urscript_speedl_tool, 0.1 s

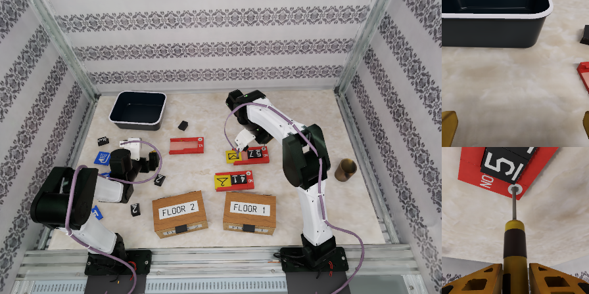R 141 784 578, 44 86 25, -51 1 86, 17. L -327 837 544, 3 44 90, 100 1 -4, 93. Camera 893, -2 83 56, 100 3 0

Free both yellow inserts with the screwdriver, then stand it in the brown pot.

speedl(in_tool([0.001, -0.009, -0.001, 0.00, 0.00, 0.00]), a=5) # right
rq_move(251) # right
speedl(in_tool([0.000, 0.000, 0.000, 0.00, 0.00, 0.00]), a=5) # left
rq_move(0) # left
